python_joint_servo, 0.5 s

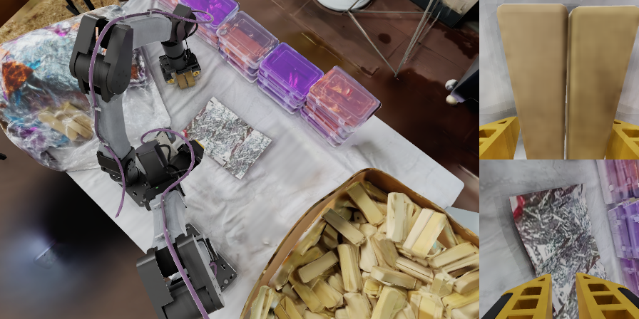R joints 70 74 24 0 37 -28, 191 73 73, 74 28 -61, 67 -23 70, 16. L joints 23 118 76 -48 0 -43, 337 303 12, 0 0 -100, 91 -42 -1, 62. Camera 98 -202 893, 19 19 -96, 71 -71 0
right.servo_j([1.216, 1.293, 0.422, 0.004, 0.640, -0.488])
right.gripper.move(0.016)
left.servo_j([0.401, 2.064, 1.334, -0.844, -0.006, -0.743])
left.gripper.move(0.062)

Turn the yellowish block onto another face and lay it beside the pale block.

right.servo_j([0.775, 1.522, 0.793, -0.170, -0.115, -0.387])
right.gripper.move(0.026)
left.servo_j([0.403, 2.028, 1.369, -0.914, -0.006, -0.742])
left.gripper.move(0.070)
